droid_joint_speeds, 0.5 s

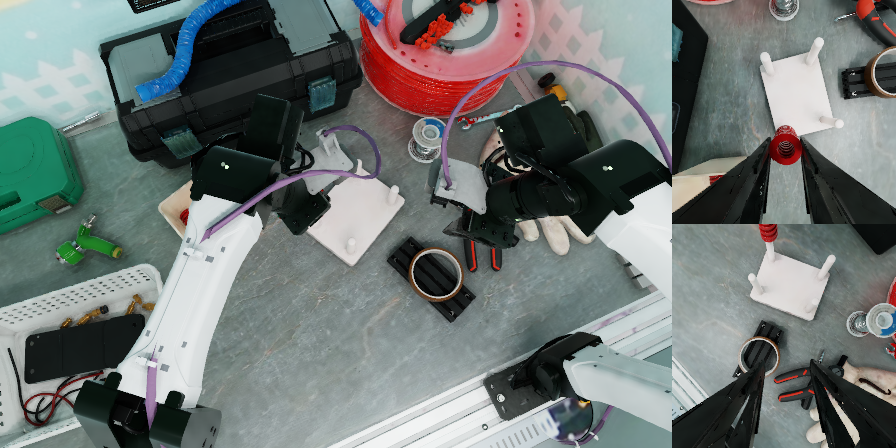R joints 3 74 62 -60 -18 -44, 271 -237 154, 28 32 -90, 77 -64 1, 47. L joints -39 133 129 -66 14 34, 387 -59 126, 10 -41 -91, -97 -25 0, 29. Camera 142 11 753, 29 -13 -95, -39 -92 0

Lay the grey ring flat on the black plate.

[0.00, 0.00, 0.00, -0.01, 0.00, 0.00, 0.48, 0.02, -0.08, -0.01, 0.00, -0.01, -0.02, 1.00]
